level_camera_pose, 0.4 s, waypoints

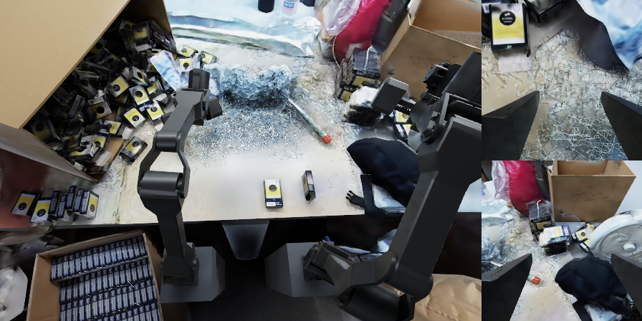R 377 425 329, 39 59 71, 88 0 -48, 85. L -169 712 486, -30 86 41, 88 9 47, 65. Camera 770, 0 91 42, 100 -1 0
R594606332539559571588500452085 L458678371470586541588509547065

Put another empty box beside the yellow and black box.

L431679375460584538581513557066
